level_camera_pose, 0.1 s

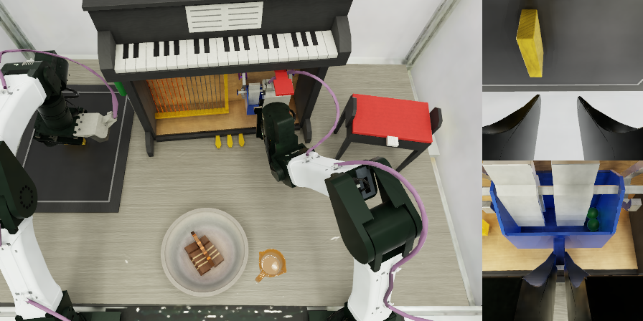R 77 757 500, -10 36 93, 99 1 10, 10. L -461 748 421, -20 98 0, 1 1 -100, 40. Camera 826, 1 90 43, 100 -2 0
R519689375490536593599501510010 L385687355480598500501501400040

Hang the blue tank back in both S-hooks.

R520691377490535593599500510000
